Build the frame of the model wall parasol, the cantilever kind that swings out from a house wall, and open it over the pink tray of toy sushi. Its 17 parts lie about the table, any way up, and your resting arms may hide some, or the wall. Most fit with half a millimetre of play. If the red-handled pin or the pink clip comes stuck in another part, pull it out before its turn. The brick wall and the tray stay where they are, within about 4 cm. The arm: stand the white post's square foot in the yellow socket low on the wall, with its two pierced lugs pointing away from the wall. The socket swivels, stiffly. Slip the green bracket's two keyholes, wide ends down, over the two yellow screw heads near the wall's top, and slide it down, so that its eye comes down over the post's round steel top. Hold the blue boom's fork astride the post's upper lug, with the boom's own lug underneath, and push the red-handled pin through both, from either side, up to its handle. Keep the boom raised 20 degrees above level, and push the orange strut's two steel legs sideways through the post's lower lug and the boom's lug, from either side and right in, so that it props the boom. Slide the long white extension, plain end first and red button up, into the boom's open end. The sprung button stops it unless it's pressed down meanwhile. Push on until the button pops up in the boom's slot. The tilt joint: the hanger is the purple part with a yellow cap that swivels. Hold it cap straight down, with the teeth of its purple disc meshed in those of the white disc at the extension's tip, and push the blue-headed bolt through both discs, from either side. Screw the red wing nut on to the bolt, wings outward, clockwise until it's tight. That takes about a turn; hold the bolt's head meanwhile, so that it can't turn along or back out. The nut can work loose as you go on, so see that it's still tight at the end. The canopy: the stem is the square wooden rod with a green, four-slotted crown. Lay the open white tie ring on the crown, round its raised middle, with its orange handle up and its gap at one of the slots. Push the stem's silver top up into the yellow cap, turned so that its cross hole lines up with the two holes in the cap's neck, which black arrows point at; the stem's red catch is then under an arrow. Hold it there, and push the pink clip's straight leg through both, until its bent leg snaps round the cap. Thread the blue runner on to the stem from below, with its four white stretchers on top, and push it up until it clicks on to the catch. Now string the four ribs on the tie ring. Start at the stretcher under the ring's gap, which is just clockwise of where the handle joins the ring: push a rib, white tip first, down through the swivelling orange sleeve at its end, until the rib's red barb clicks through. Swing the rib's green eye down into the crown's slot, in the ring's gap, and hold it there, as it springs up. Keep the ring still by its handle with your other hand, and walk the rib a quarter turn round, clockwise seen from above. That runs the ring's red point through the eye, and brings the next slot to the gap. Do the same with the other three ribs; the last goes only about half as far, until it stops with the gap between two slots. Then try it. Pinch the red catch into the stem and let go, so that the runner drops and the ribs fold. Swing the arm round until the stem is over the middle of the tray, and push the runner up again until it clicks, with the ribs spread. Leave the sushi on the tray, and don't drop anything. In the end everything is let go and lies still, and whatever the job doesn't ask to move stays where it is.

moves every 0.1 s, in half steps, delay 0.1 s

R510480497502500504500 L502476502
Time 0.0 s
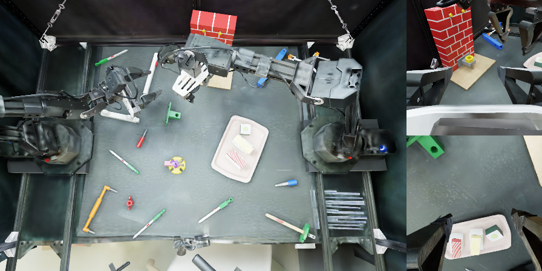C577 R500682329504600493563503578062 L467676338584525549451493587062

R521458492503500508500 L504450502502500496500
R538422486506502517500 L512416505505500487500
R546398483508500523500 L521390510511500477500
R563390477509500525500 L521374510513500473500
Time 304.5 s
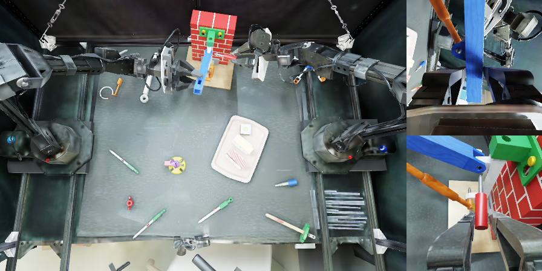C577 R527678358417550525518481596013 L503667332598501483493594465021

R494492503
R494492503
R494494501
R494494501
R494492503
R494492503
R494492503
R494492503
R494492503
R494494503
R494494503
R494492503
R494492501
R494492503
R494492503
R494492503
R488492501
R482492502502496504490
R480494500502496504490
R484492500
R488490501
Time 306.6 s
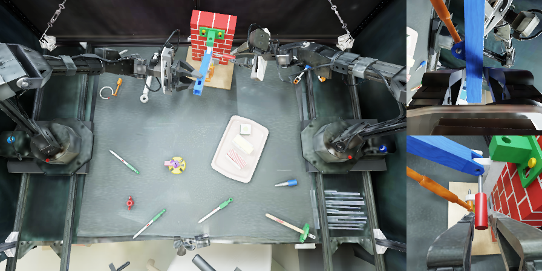C577 R526678359417549525518482597013 L503667332598501483493594465021

R490492501
R490492501
R488492501
R484494500
R482490502
R482490502
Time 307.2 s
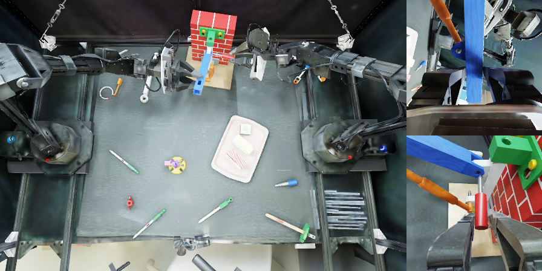C577 R525678359417549525518482597013 L503667332598501483493593465021

R482492502
R500500500500500500490
R500500500
hold
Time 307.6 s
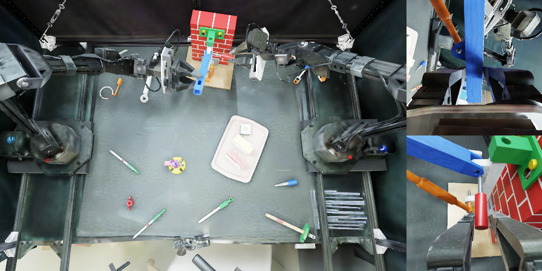C577 R525679359417549525518482597013 L503667332599501483493593465021

hold
R497494494
R493492489
R494488485
R494488485
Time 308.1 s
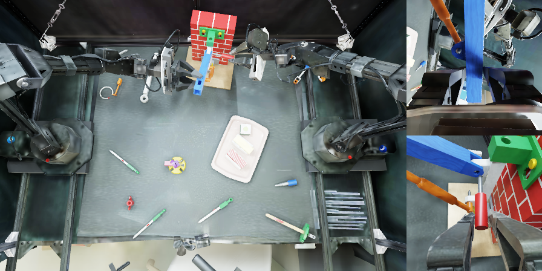C577 R525678359417549525519482597013 L503667332598501483493593465021

R495486491
R496488498
R498492502
R497492508
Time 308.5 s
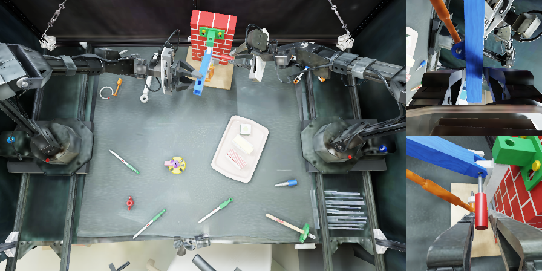C577 R525678358417550525518483597013 L503667332598501483493593465021

R497496508
R495500506
R496502502
R494502497
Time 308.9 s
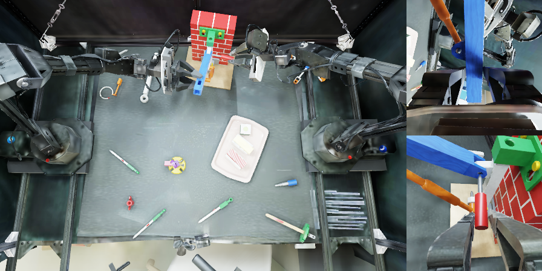C577 R524678358417549525518482597013 L503667332598501483493593465021

R493498491
R493498487
R495494489
R497488494
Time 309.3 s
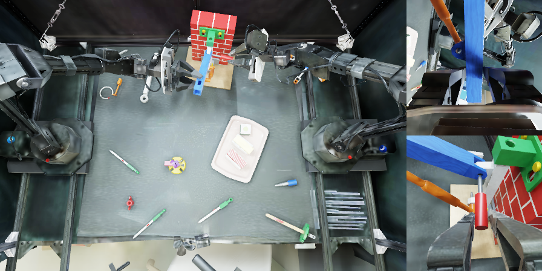C577 R524678358417549525519482597013 L503667332598502483492593465021

R496486498
R496486504
R495490508
R495492510
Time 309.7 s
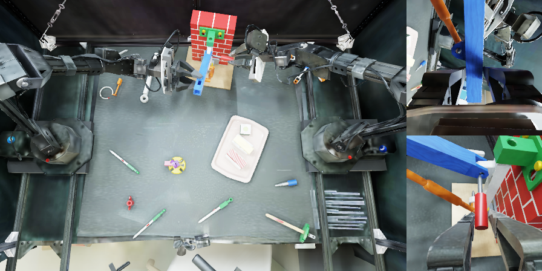C577 R524678358417550525518483597013 L503667332598502483492593465021

R493496507
R491500507
R488498503
R488498501
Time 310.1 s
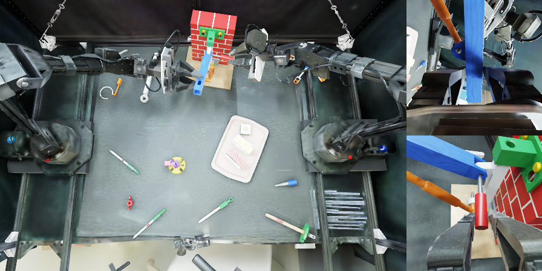C577 R524678358417549525519483597013 L503667332598502483492593465021

R488496499
R488494499
R486494501
R484496500
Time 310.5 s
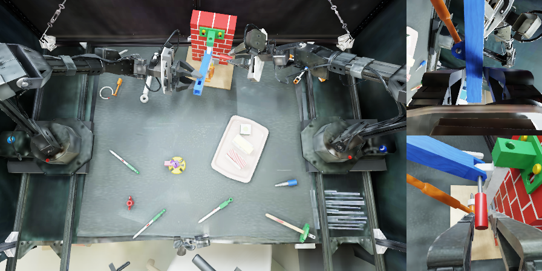C577 R523678358417549525519482597013 L503667332598502483492593465021

R482496502
R482498502
R486498502
R490496499
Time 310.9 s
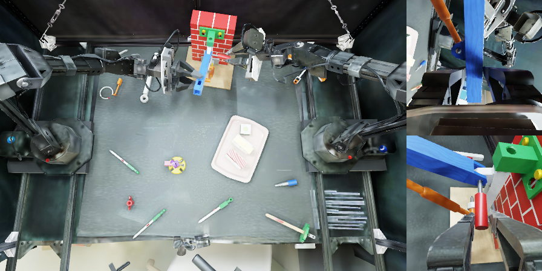C577 R522678359417549525519482597013 L503667332598502483492593465021

R492496501
R492496501
R494496501
R492494501
R492496499 L500496502
R492494501
R494496501
R494498501
R492494501
R492496501
R494496501
R494496501
R492496499
R492496501
R492494501
R492496501
R492498499
R492496499
R492496499
R492496499
R492496499
R492496499
R494496501
R496496500
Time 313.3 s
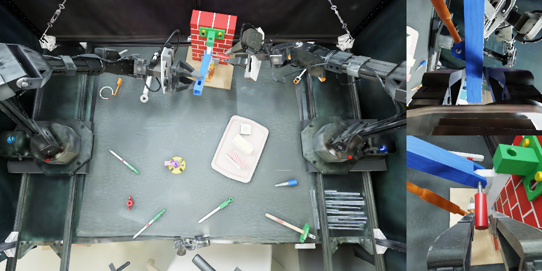C577 R521678359417549525519482597013 L503667332598502483492593465022

R496496500
R498496500
R498496500 L502500502500500498514
L502498502500500498507
R498496498 L500500500500500500505
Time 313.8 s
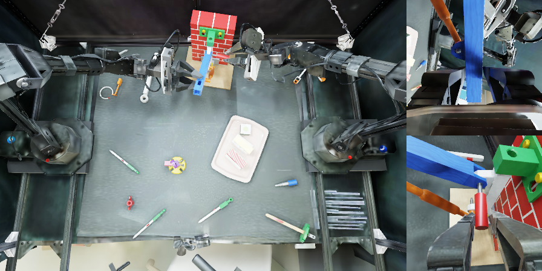C577 R521678359417549525518482597013 L503666331598500481493594466030

L499512510
R496496498 L498512516
R498496498 L499512514
R498496498 L499512514
R498496498 L499512514
R498496498 L499514514
L499512514
R498496498 L498512516
L498514516
L499512514
R498496498 L499512514
R498496500 L496512516
L496512516
R498496498 L499512514
L496510516
R498498498 L498514516
L499514514
L499512514
L496510516
L498512516
L498512516
L496512516
L496512516
L498512516
L498514516
L496512516
L496514516
L499512514
L498510516
R498502504 L498514516
R495504506500500498490 L499512514
R491502507 L496512516
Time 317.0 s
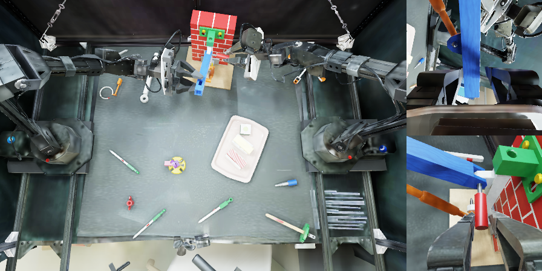C577 R521678359417549525518481597013 L504665330598500481493594466029

R487500505 L496512516
R485500504 L498512516
R483500504 L498514516
R484502502 L498512516
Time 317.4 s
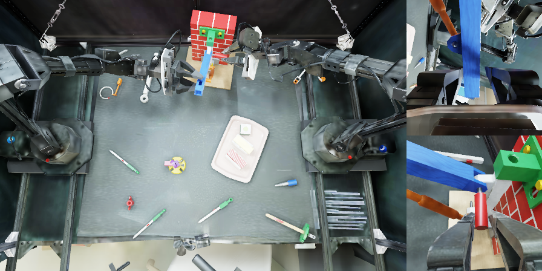C577 R519677360417549525518481596013 L504665330598500480493594466029

R484502502 L498510516
R482500502 L496514516
R480500500 L498512516
R480500500 L498512516
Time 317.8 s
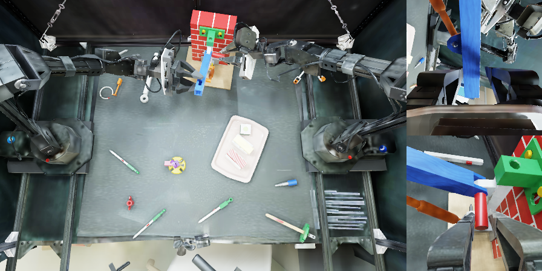C577 R517677360417550526518480596013 L504665330598500480493594466029

R500500500500500500490 L496512518
L496514516
L498514516
L498514516
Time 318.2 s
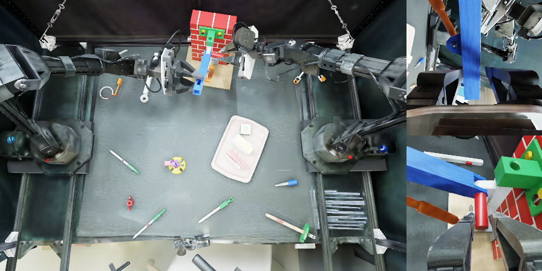C577 R516677360417550526518480596013 L504665330598500480493594466029

R500500500498500500519 L496512518
R500500500500500500519 L496514516
R500500500500502500516 L496514516
R505502509 L496514518
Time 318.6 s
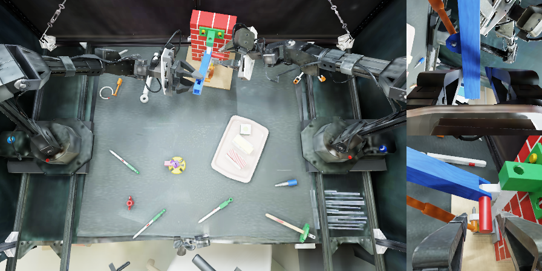C577 R515677359416549524517481597031 L504665330598500480493594466029

R509504511 L496512518
R509504511 L496514516
R509502511 L498512516
R509502511 L496514516
R509504511 L496514516
R509502511 L496514518
R509502511 L498512518
R509504511 L498512518
R509504511 L496514516
R509504511 L496514516
R509504511 L498512516
R509504511 L498512518
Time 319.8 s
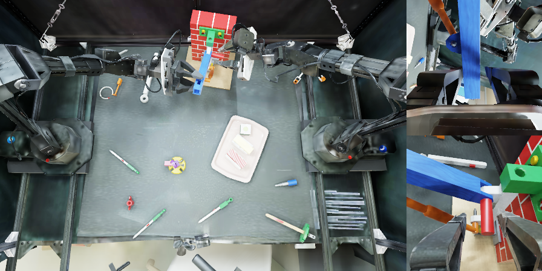C577 R515677359416549524517481597031 L504665330598500480493594466029

R509502509 L496514518
R507502507 L498514518
R507502507 L496514516
R506502505 L496514518
R506500505 L498512516
R507502507 L498514516
R507502507 L496514516
R506502505 L498512518
R507502507 L496514516
R507502507 L498512518
R506502505 L496514518
R507500507 L496514516
R507502507 L496514518
R507502507 L498512518
R505500507 L498512516
R506502505 L498512516
R523488496 L498512518498496502471
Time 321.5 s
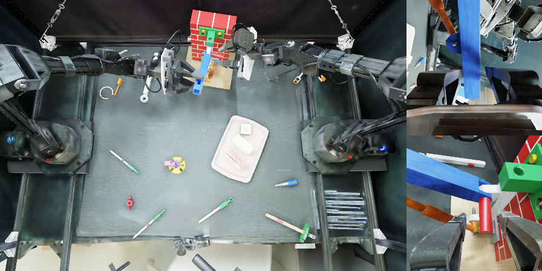C577 R516677359417549525517480597031 L504665330598500480493594466029

R541476488500500500500 L496514518498496502471
R559474476494500503500 L496510516498496500479
R566484467488498503500 L496510516498496502479
R541512458477498508500 L498510516498496502479
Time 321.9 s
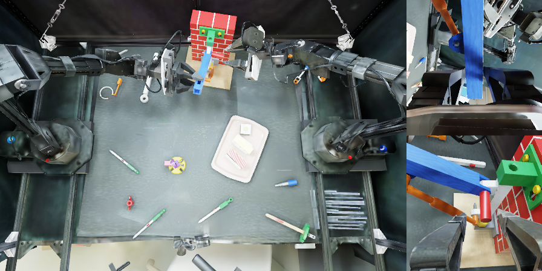C577 R523672355415548523517483597031 L504666329598501480492594467022

R513538451468496513500 L498510518
R493554453462498518468 L498512516
R488554461462500518468 L496510516
R493542475472502513481 L496512518
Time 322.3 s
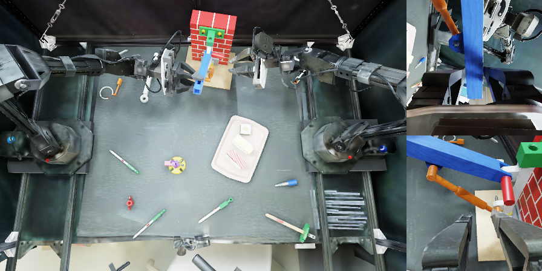C577 R523677347410542513516503599000 L504666329598501480492594467022

R490540481476504514500 L498510516
R490538485476506516500 L496510518
R491536487476508514500 L498510516
R491528493483506508500 L498508518
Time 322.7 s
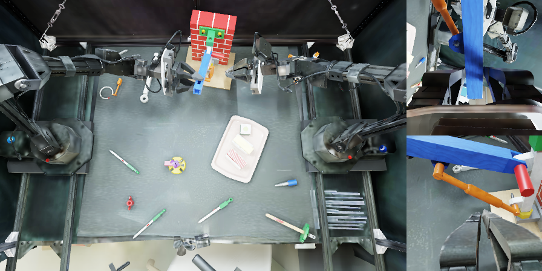C577 R521681345407535512518516597000 L504666329598501480492594467022

R487522495490504503500 L496510516
R486520497492502501500 L496510516
R486520499494502501500 L498510516
R484516502494502501500 L496510516
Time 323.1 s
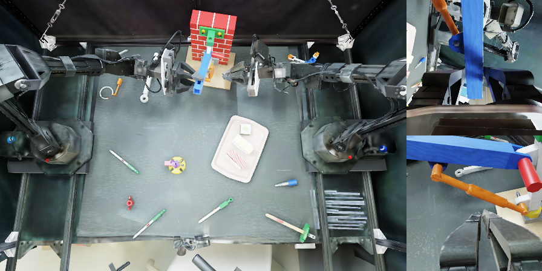C577 R519683345406533512520521596000 L504666329598501480492594466022

R483514504 L498510516
R488510501 L498510516
R494508499 L496510516
R498508500 L496512518
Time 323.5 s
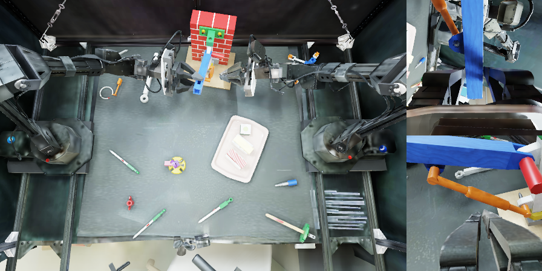C577 R517684345406532512520523595000 L504666329598501480492594466022

R498508500 L496510516
R498510500 L496510516
R498508500 L496510516
R498508500 L496510516
R500508502 L496512516
R500508500 L498510516
R500508500 L496510516
R500508502 L496510516
R500510500 L496512516
R500508500 L496510516
R500508500 L496510518
R500510502 L497510514
R500508502 L496510516
R500510500 L496512516
R500508500 L498510516
R500508500 L498510516
R500510500 L499510514
R500510502 L497508514
R500508502 L497508514
R500508500 L498510516
R500508500 L497508514
R500508500 L497508514
R498510502 L498510516
R494512503 L498510516
R493512505 L499510514
R492512503 L497508514
R490510503 L496512516
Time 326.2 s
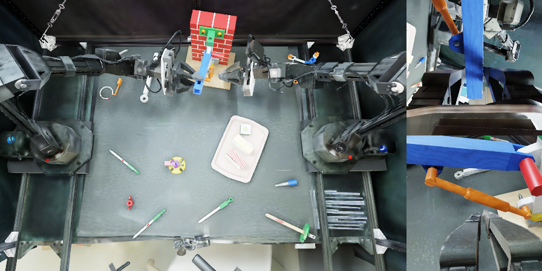C577 R516684345406532512520523595000 L504666329598501480492594466022

R490512503 L496510516
R490512503 L496510516
R490512503 L498508516
R490510503 L498508516
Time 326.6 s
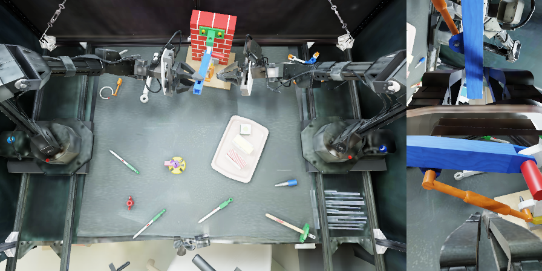C577 R514685346406532512520523595000 L504666329598501480493594466022

R490508503 L498508516
R488508503 L499510514
R488506501 L497508514
R488506501 L496508516
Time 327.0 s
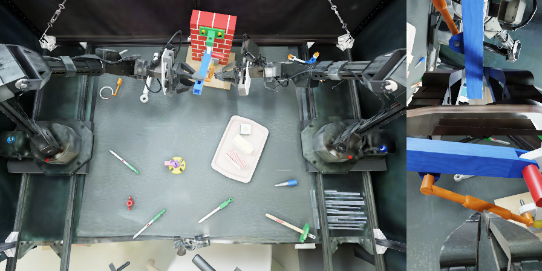C577 R513685346406532512520523595000 L504666329598501480493594466022

R488508499 L499508514
R488506501 L499508514
R486506501 L497510514
R500500500 L499506514
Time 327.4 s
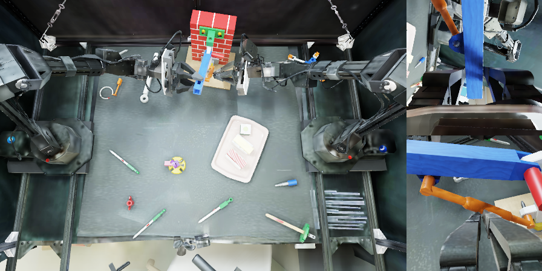C577 R512685346406533512521522595000 L504666329598501480493594466022

L499510512
L499506514
L499508514
L499508514498496502519
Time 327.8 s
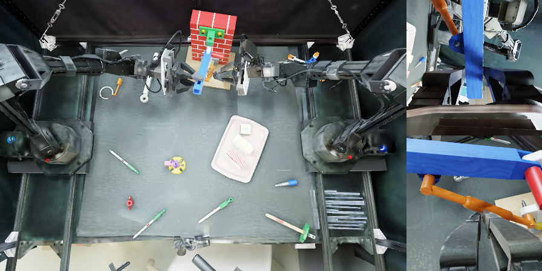C577 R512685346406533512520523595000 L504666329598500480493594466022

L499506514498496502519
L499508514500496502516
L499508506
L500510498
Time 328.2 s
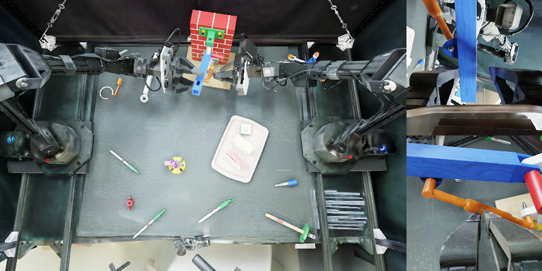C577 R512685346406533512520523595000 L503665332598500482494594465039

L500510498
L500510498
L500510498
L500510498
L500508498
L498508498
L500506498
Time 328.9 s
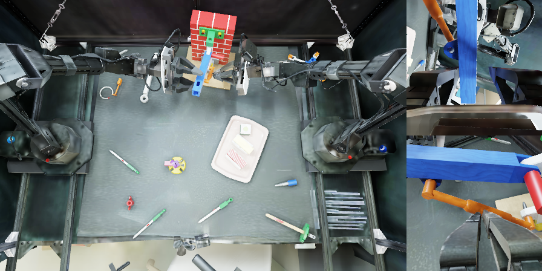C577 R512685346406533512520523595000 L503666332598501482493594465039

L500504496
L500504496
L500502496
hold
L500502496
L500504498
L500502496
L498506496
L500502496
L498504496
L500504496
hold
hold
L500502496
hold
hold
L500502496
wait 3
L479502506
L458500514498498500500
L432500519
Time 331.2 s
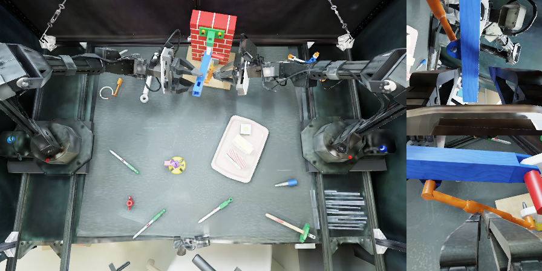C577 R512685346406533512520523595000 L501668332598502481492593465039

L417494521
L438492514
L462496498516502498500
L476500483530504499500
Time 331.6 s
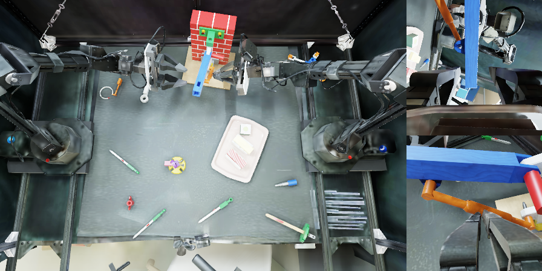C577 R512685346406533512520523595000 L491668335599501483493594466039

L484504476540506498500
L491506475542506498500
L497508474544506499500
L501506470544506499500
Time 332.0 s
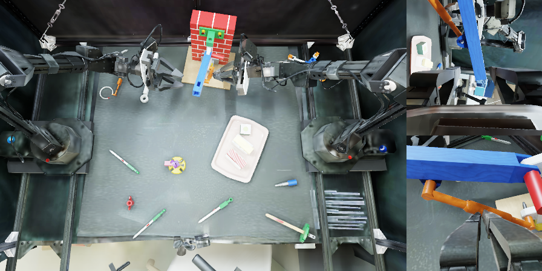C577 R512685346406533512520523595000 L489669332598506481493600494039

L504508466542508498500
L502508466542508498500
L501508468542510498500
L501508468542510498500
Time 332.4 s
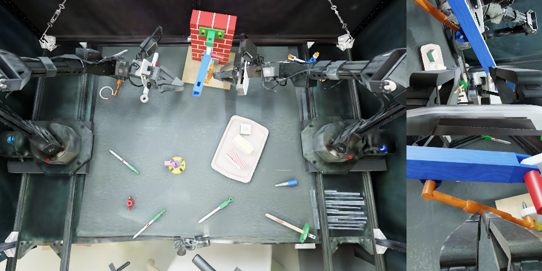C577 R512685346406533512520523595000 L490671328597510479495597522039

L501508468543510496500
L501510468543510496500
L501508470543510496500
L501506470543510496500
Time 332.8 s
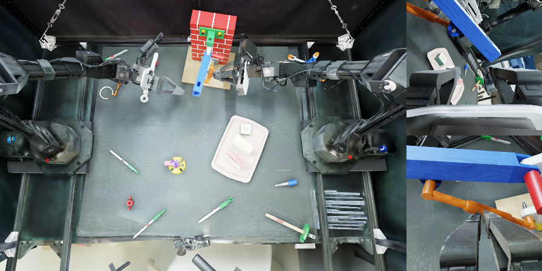C577 R512685346406533512520523595000 L490673324596514477499588548039

L501506470543512496500
L501506470543512496500
L499508470543512496500
L499508470543512495500
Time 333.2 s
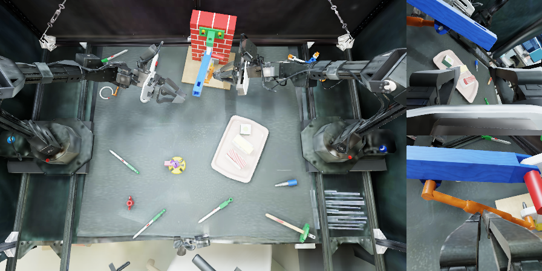C577 R512685346406533512520523595000 L491674321595518475505571571039

L499508472541512494500
L501506472541512494500
L499506472541512494500
L499508472541514496500
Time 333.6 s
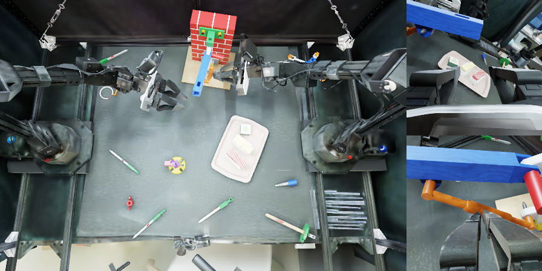C577 R512685346406533512520523595000 L491675317594522473513549586039

L499506472541514496500
L499504472541514494500
L497508474541514494500
L497506474539514494500
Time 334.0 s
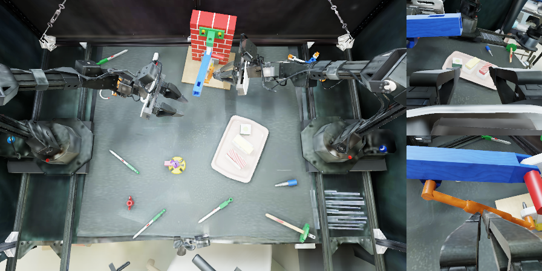C577 R512685346406533512520523595000 L491676314593526472522523595039

L497506474539514494500
L499506474541514494500
L499506474539516494500
L499506474539516494500
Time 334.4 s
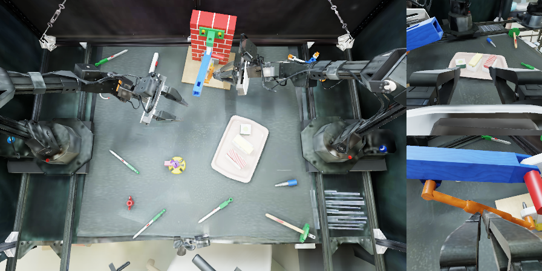C577 R512685346406533512520523595000 L491677311591529471531496595039

L497506475539516494500
L496506477539514494500
L496506477539514494500
L498506478539514494500
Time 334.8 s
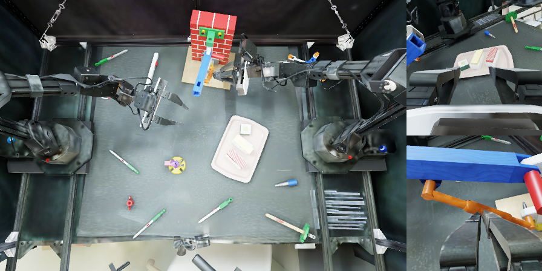C577 R512685346406533512520523595000 L491678308590533471539469587039

L500504478537514494500
L498504478537514494500
L498504480537514494500
L498506480537514494500
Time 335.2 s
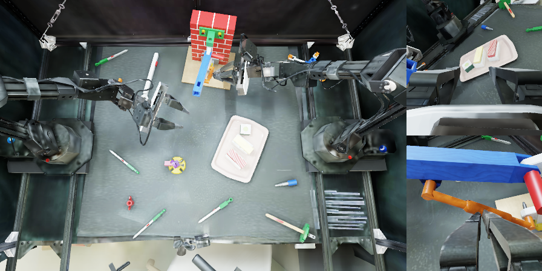C577 R512685346406533512520523595000 L491678305589535471544449574039

L498504486523508496500
L499504490506502499500
L497502494
L497502494
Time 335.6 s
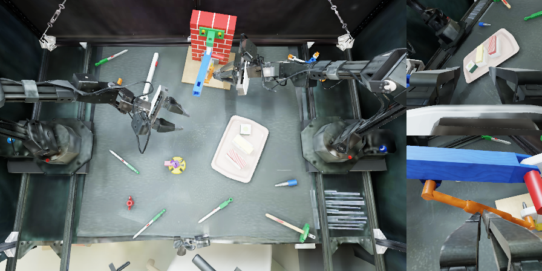C577 R512685346406533512520523595000 L492678304589537472546437563039

L497504494
L497504494
L499502494
L499502494
L497504494
L497504494
L499502494
L499502494
L497504494
L499502494
L499502494
L499502494
L497502494
L499502492
L497504494
L499502494
L499502494
L499502492
L499502494
L499500494
L497504494
R498498500 L499504490512506499500
L500502484526512497500
L500502480535514496500
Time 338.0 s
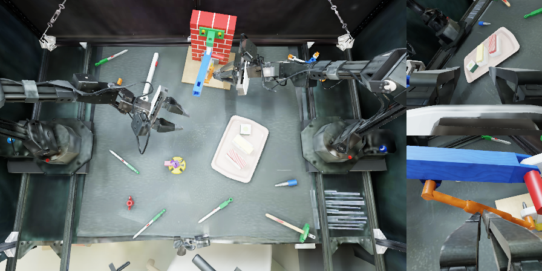C577 R512685346406533512520523595000 L492678304588538473547432556039

L502500482537514494500
L502502484539514494500
L501502486537512494500
L501502488537512494500
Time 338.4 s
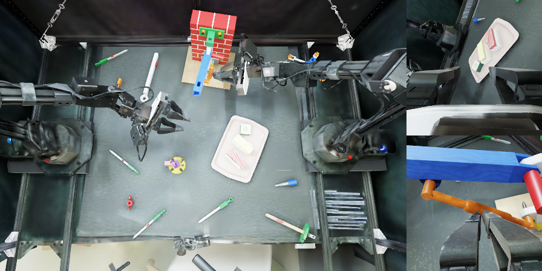C577 R512685346406533512520523595000 L492678302588541475547417530039

L499502488537512496500
L501504488537512496500
L501504490537510496500
L501506490536510498500
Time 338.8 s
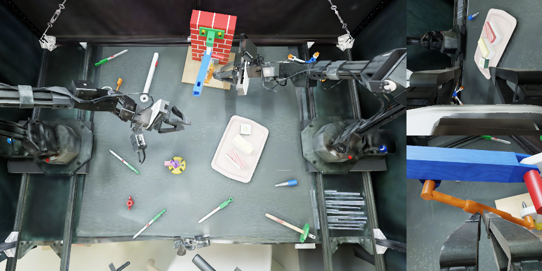C577 R512685346406533512520523595000 L493678301588543478545411506039

L499504490536510498500
L499506490536510500500
L501506490536510500500
L501506492538510500500
